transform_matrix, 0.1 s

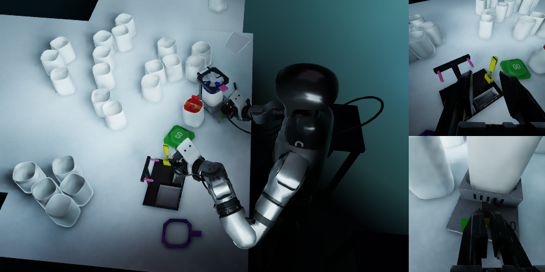R 280 -217 28, 84 -23 -49, -26 -96 1, 8. L 332 127 174, 85 -30 -43, -34 -94 0, 36. Camera 58 608 1090, 20 -53 -83, -94 -35 0
right matrix: 0.479 -0.265 0.837 0.280 -0.124 -0.964 -0.234 -0.217 0.869 0.008 -0.494 0.028; gripper: 0.008
left matrix: 0.400 -0.337 0.852 0.332 -0.148 -0.941 -0.303 0.127 0.905 -0.004 -0.426 0.174; gripper: 0.036

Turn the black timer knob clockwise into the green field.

right matrix: 0.474 -0.264 0.840 0.281 -0.138 -0.964 -0.226 -0.214 0.870 -0.009 -0.493 0.028; gripper: 0.000
left matrix: 0.401 -0.337 0.852 0.332 -0.148 -0.941 -0.303 0.127 0.904 -0.004 -0.428 0.175
